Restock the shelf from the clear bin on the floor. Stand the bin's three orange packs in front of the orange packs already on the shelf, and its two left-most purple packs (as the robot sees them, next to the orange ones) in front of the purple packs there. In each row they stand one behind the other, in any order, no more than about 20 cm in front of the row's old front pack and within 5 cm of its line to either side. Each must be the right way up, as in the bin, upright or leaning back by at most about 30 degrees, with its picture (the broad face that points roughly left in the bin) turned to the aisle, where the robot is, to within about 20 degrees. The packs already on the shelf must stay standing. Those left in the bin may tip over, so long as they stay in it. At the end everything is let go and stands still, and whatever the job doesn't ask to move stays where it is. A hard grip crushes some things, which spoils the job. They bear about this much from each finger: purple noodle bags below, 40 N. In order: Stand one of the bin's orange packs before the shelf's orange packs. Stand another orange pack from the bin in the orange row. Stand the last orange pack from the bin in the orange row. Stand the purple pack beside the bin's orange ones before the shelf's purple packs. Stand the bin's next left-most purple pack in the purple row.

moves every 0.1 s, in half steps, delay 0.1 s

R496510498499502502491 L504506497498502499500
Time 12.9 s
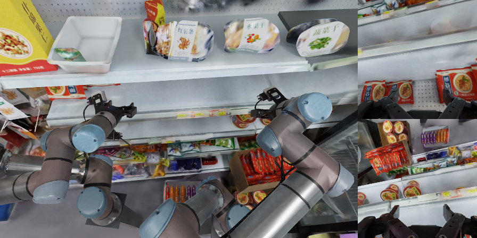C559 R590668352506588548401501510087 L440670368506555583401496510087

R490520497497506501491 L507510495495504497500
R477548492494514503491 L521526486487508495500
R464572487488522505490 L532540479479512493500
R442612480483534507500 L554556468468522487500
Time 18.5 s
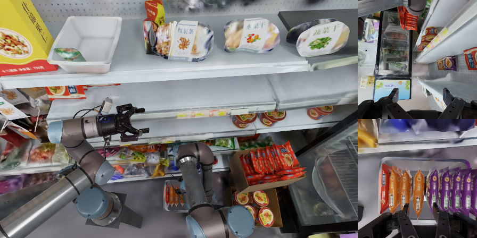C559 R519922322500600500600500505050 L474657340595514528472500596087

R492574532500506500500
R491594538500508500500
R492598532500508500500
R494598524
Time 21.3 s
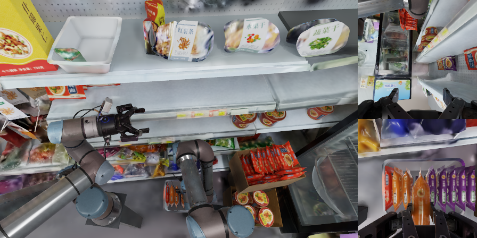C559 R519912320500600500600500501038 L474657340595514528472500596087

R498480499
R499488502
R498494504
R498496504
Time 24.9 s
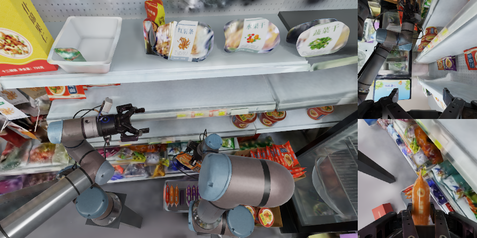C559 R526772344471596505539507592038 L474657340595514528472500596087

R568276505516456554490
R569270503516454554490 L507506499
R571264504517454557490 L513512500501502498500
R572256502516454559490 L532528499501504494500
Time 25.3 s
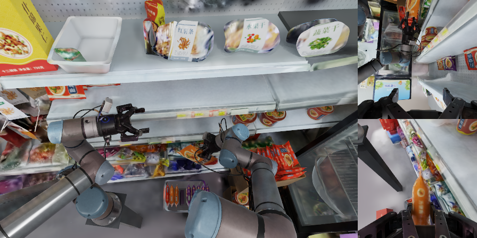C559 R535746345450586503519508598038 L474657340595514528472500596087

R572250502516454559490 L549542502502508492500
R567246502515458560490 L574564501502510488500
R563242502513460559490 L592580502503512486500
R547248501510468558490 L608594502502514483500
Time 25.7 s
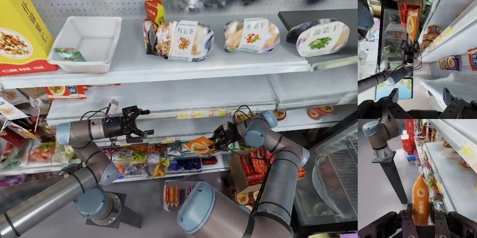C559 R543716345430572496498504600038 L481663340596510525475500597087

R534252500505476555490 L618602500503514481500
R521280500502484547490 L632610501504514480500
R511306501499490540490 L643614500504516480500
R506352501499494531490 L665600505503514481489
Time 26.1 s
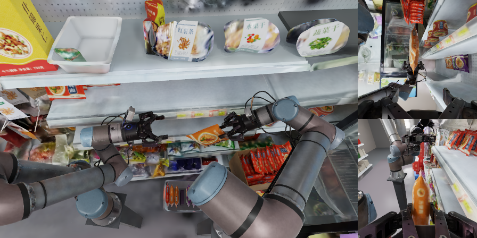C559 R547688345417555489488501599038 L496675341598502519481500598087

R502390501499496522490 L684586509504512484489
R502430501499498515490 L679556513502508488481
R502460501500498509490 L671534515502504492481
R502478501 L637518512500502496488
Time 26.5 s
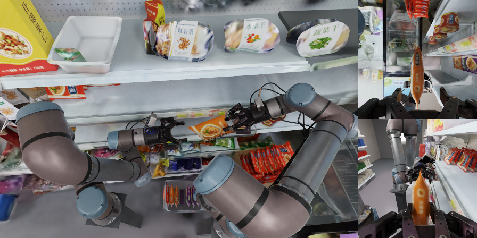C559 R547675345413548488486500599038 L517684342599496515485500599076

R502490501 L606506510501502498489
R504496502 L565502506501500498460
R505498503 L535500503500500500460
R504500500 L515500501500500500460
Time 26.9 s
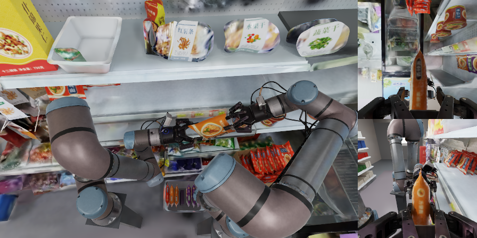C559 R547674345413547487485500599038 L529685343599495514486500599065

R504500500 L506500501500500500460
L502500501500500500460
L502500501500500500460
L502500501500500500461
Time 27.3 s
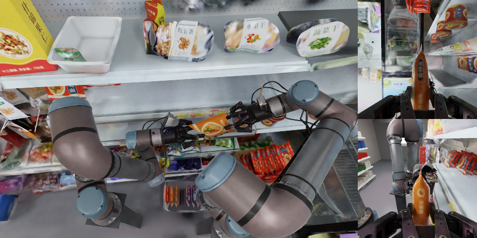C559 R548674346412547488486500599038 L529685343599495514486500599038

L502500501500500500461
R501502498498500499524
R503500499498500499524
R501496498499500493524
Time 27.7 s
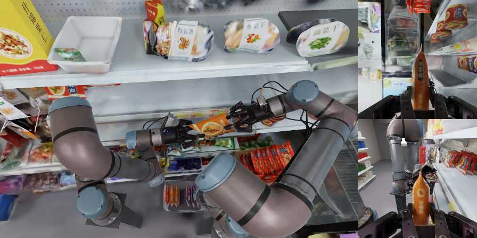C559 R548674346412547488486500599038 L529685343599495514486500599038

R498492499500500487524
R491478500505500471522
R486466501507500454507
R477448501511500429500
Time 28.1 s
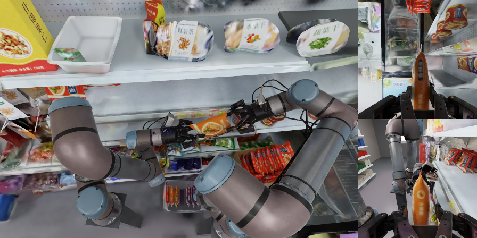C559 R547672346416553488486500599062 L529685343599495514486500599038

R471432503514500407500
R455440499517500389500
R443452496519500376500
R430474494521502373500
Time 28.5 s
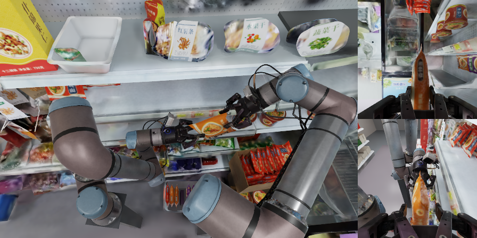C559 R543666345444582489484502599061 L529685343599495514486500599038

R421490494524502372500
R423520495523502394500
R427546497521502416500
R445556500516502445489
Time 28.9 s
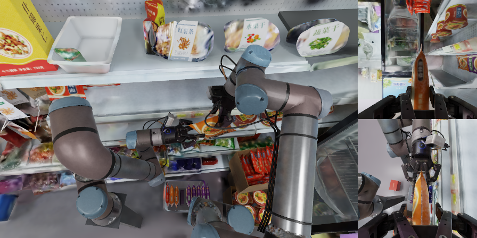C559 R534667344490599496485503599061 L529685343599495514486500599038

R464558499511502467489
R479538500507500483460
R489520499505500491460
R494506499502500496460
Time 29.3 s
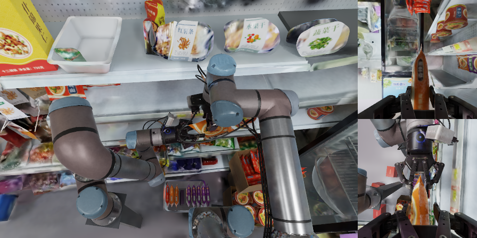C559 R530673344503600500486500599050 L529685343599495514486500599038

R498502499501500498460
R497500501501500498460
R497500501500500500461
R497502501500500500462
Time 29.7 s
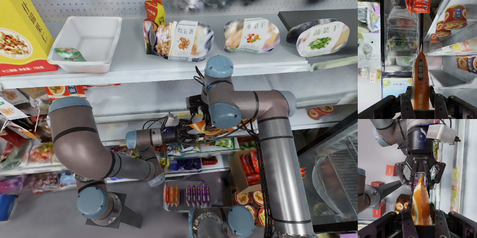C559 R530673344504600500486500599038 L529685344599495514485500599038

R497502501500500500462
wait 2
R500502500 L499500497500502500540
R502502501 L499500497500502500540
R512504502502500496490 L488500496500502500540
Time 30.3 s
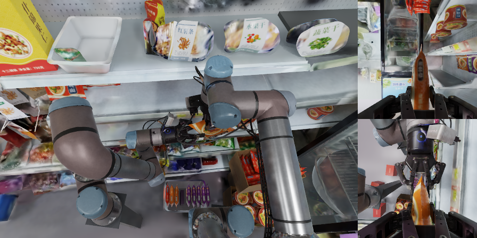C559 R530673344504600500486500599038 L529685344599495514486500599038

R522506505501500494490 L478500495500500500540
R553514511504498484490 L446502491500500500540
R579520513504496475490 L414504487500500500525
R623530521508494461490 L371492482499498502510
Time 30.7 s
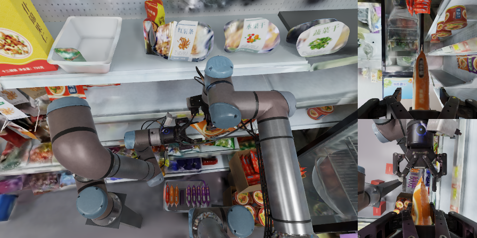C559 R534674345508600501485500599038 L526685343599495514486500599078

R657536526510492448490 L336480480500496504509
R690540535513490439490 L323452482497492510500
R713540540515488431490 L322428484497488514500
R727536548517488427490 L334410488495486518500
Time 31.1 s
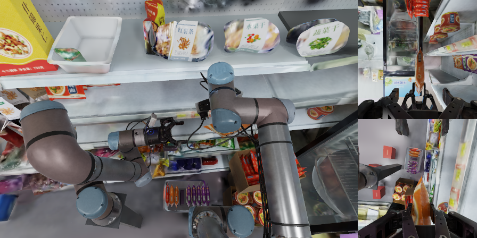C559 R553678348529595506481499598038 L507681341599497516484500599087

R734534551519486424490 L346400490496486520500
R735530554520486425490 L359398492496486520500
R735526554520486425490 L366398491496486520500
R723524550521488427490 L381404493495486518500
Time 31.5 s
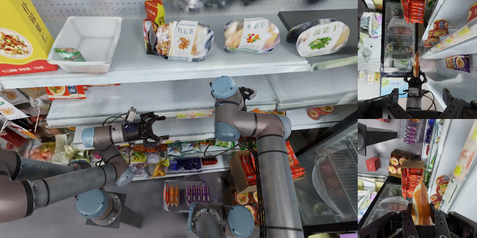C559 R581683356556581516474498597038 L489669341597506522478500598087

R712522546519490431490 L395412493496488516500
R696520540516492436490 L417432494498490512500
R686520539514492440490 L438448494497492510500
R687518549513494446490 L459466496499494506500
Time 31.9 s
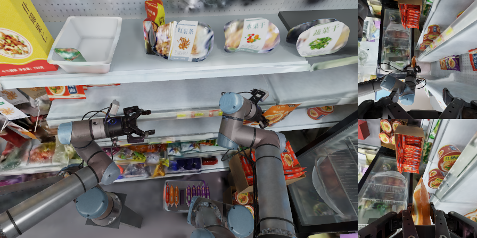C559 R606685363575561526469498595038 L477659340596512526474500596087

R690518560513496450490 L475480496
R690514578509500462490 L488488498
R686512594506504472490 L494494499
R664510596504506484490 L497498501
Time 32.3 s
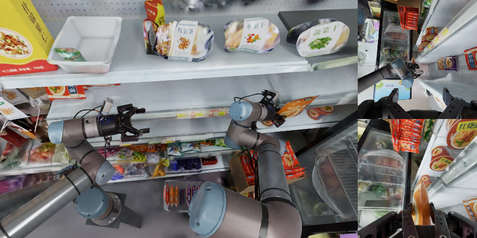C559 R628687371585545529467500595038 L474657339595514527472500596087

R645506594503506490490
R609506575503506495490
R582504558
R552502537
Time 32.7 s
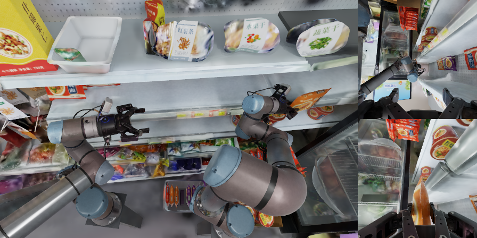C559 R644688382587541528470500595038 L474657340595514528472500596087

R532500522
R517500511
R507500504
hold
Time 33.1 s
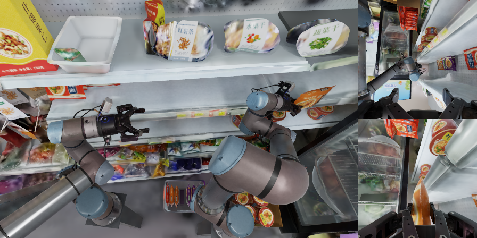C559 R648688385587541527470500596038 L474657340595514528472500596087

hold
hold
hold
hold
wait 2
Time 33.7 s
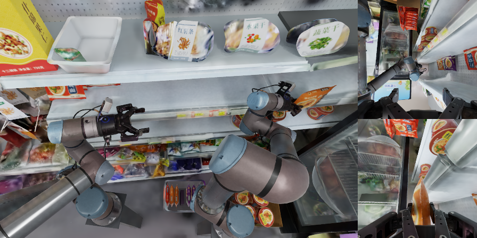C559 R649688385587540527471500596038 L474657340595514528472500596087

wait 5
R509500509
R517500516
R536500538500502500490
R555504557
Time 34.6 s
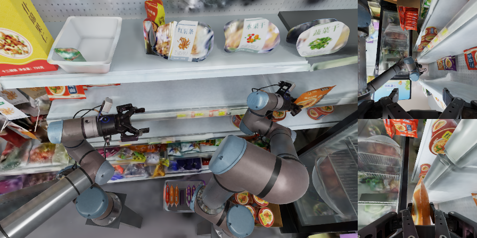C559 R649688386587540527471499596038 L474657340595514528472500596087

R582506588499504497490
R602506614499506497490
R599508637500506496490
R587510654499506497490
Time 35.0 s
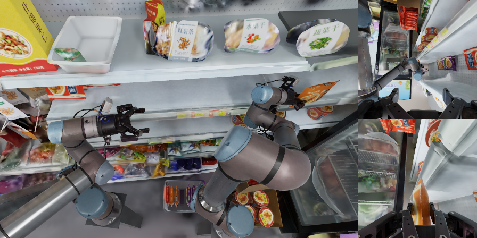C559 R659688397588540526472500596038 L474657340595514528472500596087

R557512663
R530514671
R508516675
R494516674
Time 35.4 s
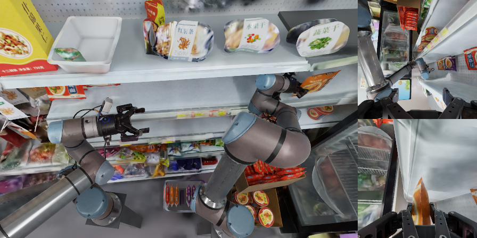C559 R665689416589539524474500597038 L474657340595514528472500596087

R487516675
R484518673
R483518657
R485518642
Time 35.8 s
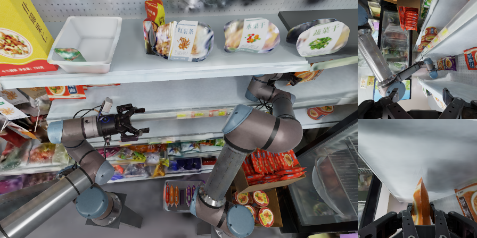C559 R664691437589539524474500597038 L474657340595514528472500596087

R486518622
R488518607
R491520584
R493522564
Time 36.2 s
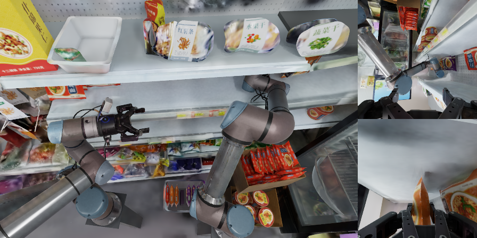C559 R662692451589539524474500597038 L474657340595514528472500596087

R495518543
R497514526
R499510515
R501508507
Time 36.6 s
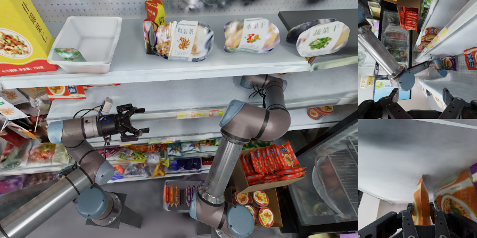C559 R661694456589539524474500597038 L474657340595514528472500596087

R500506504
R501504503
hold
hold
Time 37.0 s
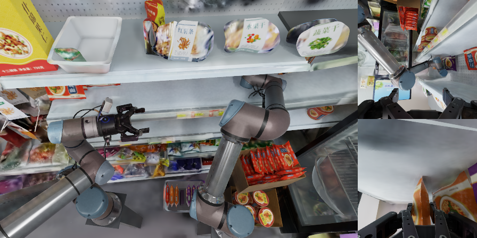C559 R661695457589539524474500597038 L474657340595514528472500596087

hold
R499500497501500498514
R498500499501500498513
R496500498501500498513
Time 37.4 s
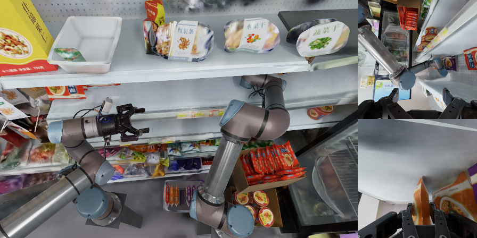C559 R662695457589539524474500597038 L474657340595514528472500596087

R495502497500500500513
R487500495500500500513
R479500493
R450496487
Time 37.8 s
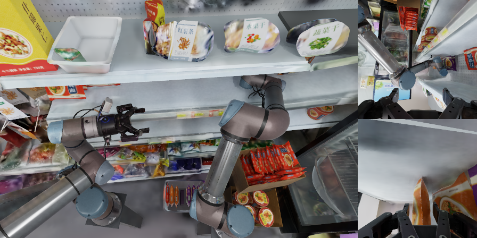C559 R661696456589539524474501597050 L474657340595514528472500596087

R427490479
R404490467
R392490455
R397488422
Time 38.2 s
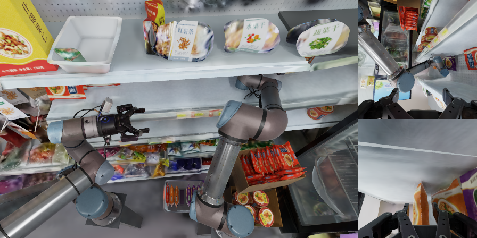C559 R652695454589539524474500597050 L474657340595514528472500596087

R406488392
R423486352
R439486319
R442486296
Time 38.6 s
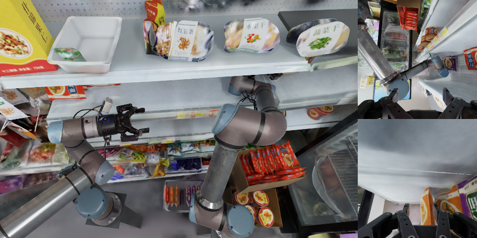C559 R641694440589538524474500597050 L474657340595514528472500596087

R443486281
R425488282
R407490286
R386490295
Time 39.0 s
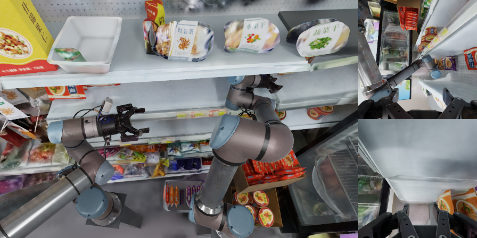C559 R633692415589538524474500597050 L474657340595514528472500596087

R370492303
R367492312
R367494321
R382496343
